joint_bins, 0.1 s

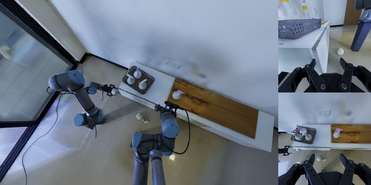R joints -72 -53 -111 -79 84 16, 366 -360 858, 48 2 -88, 1 -100 -2, 88. L joints -53 -129 -136 -48 36 144, 424 188 361, 15 -90 -41, -99 -13 -8, 88. Camera 205 -219 1640, 24 10 -96, 37 -93 0

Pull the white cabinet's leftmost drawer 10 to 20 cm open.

128 128 128 128 128 128 255 126 126 128 131 126 127 255
